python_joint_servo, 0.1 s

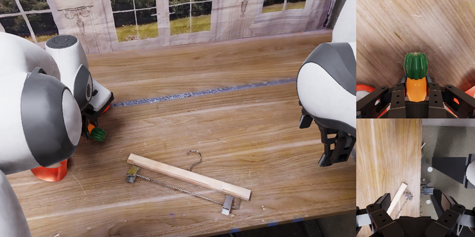R joints -1 -42 1 -155 0 112 44, 320 -253 305, -3 0 -100, -100 0 3, 85. L joints 2 40 -5 -102 6 142 77, 653 219 33, 0 0 -100, -79 62 0, 28. Camera -16 77 860, 62 -12 -78, -18 -98 0
right.servo_j([-0.019, -0.725, 0.010, -2.702, 0.007, 1.952, 0.773])
right.gripper.move(0.085)
left.servo_j([0.037, 0.696, -0.089, -1.787, 0.098, 2.473, 1.338])
left.gripper.move(0.028)

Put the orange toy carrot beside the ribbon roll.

left.servo_j([0.038, 0.709, -0.091, -1.777, 0.096, 2.478, 1.338])
left.gripper.move(0.000)
